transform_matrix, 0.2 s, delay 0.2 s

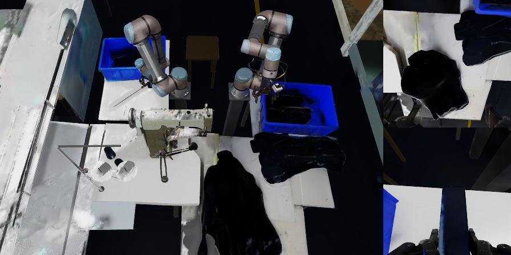R -175 -455 58, -3 29 -95, 100 10 0, 44. L 372 287 653, 49 -1 -87, 2 100 0, 88. Camera 1272 -132 2087, -45 0 -89, -2 100 1
right matrix: -0.090 0.995 -0.033 -0.175 0.951 0.096 0.295 -0.455 0.297 -0.005 -0.955 0.058; gripper: 0.044
left matrix: -0.871 0.021 0.491 0.372 0.016 1.000 -0.014 0.287 -0.491 -0.005 -0.871 0.653; gripper: 0.088

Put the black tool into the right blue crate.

right matrix: -0.090 0.995 -0.033 -0.173 0.951 0.096 0.293 -0.466 0.295 -0.005 -0.956 0.088; gripper: 0.004
